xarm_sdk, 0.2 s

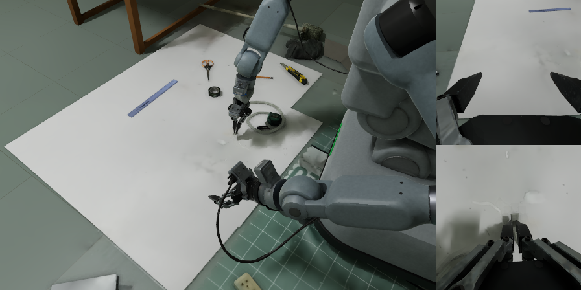R 413 -42 39, 1 27 -96, 100 8 3, 6. L 299 342 228, 77 -20 -60, -25 -97 0, 101. Camera 56 864 1064, 29 -59 -75, -90 -44 0
right.set_servo_cartesian([413.0, -42.2, 38.8, 178.1, -15.7, 95.2])
right.set_gripper_position(52)
left.set_servo_cartesian([298.7, 342.2, 227.8, -179.6, -53.1, -15.0])
left.set_gripper_position(850)

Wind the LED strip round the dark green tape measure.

right.set_servo_cartesian([379.7, -32.9, 35.1, 175.6, -16.4, 105.8])
right.set_gripper_position(0)
